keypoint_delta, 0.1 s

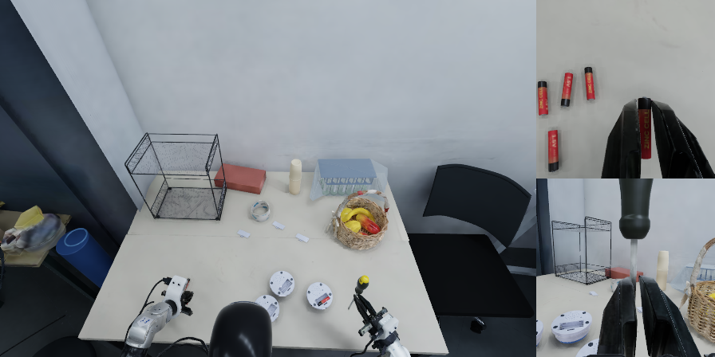R 236 808 297, -50 -33 80, 85 -1 53, 4. L -287 921 357, 26 70 66, 94 -2 -35, 9. Camera 1000, -2 72 70, 100 3 0

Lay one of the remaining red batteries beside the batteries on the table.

R500500500504500502496500497 L450520510470514496477514487
